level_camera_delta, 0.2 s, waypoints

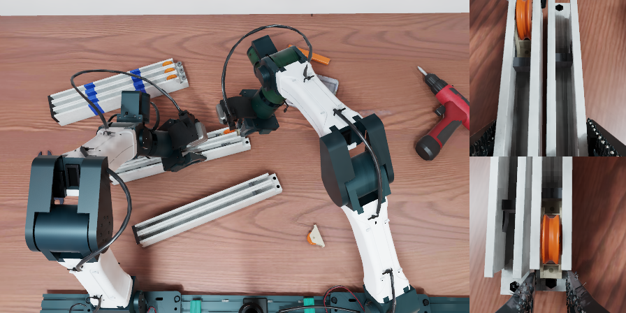R -14 856 379, -47 86 -19, -30 4 95, 21. L -118 861 336, 69 70 18, 26 0 -97, 48. Camera 900, -4 94 34, 100 4 0

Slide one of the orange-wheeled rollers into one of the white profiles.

R530458507507508507498 L500500500500500500499
